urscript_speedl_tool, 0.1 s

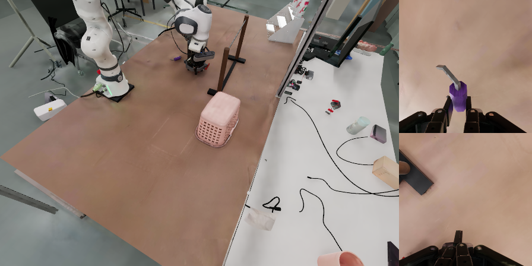R 13 700 987, -9 99 6, -90 -5 -43, 0. L 9 757 1465, 30 85 44, -89 41 -18, 22. Camera 871, 5 81 58, 100 -6 0

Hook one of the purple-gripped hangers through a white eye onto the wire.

speedl(in_tool([0.000, 0.000, 0.000, 0.00, 0.00, 0.00]), a=5) # right
rq_move(255) # right
speedl(in_tool([0.043, -0.213, -0.097, -0.16, 0.70, -0.15]), a=5) # left
rq_move(255) # left
